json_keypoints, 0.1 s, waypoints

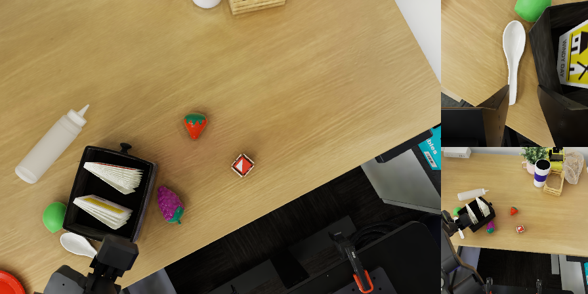R 430 320 69, 38 6 -92, 54 -83 17, 32. Camera 484 36 858, 5 -2 -100, -48 -88 0
{"arm": {"points": [384.7, 311.9, 179.4, 416.3, 341.3, 64.4, 444.6, 297.9, 73.1]}}

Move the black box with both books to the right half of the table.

{"arm": {"points": [387.2, 253.4, 215.3, 417.5, 292.4, 102.8, 453.9, 255.1, 112.1]}}
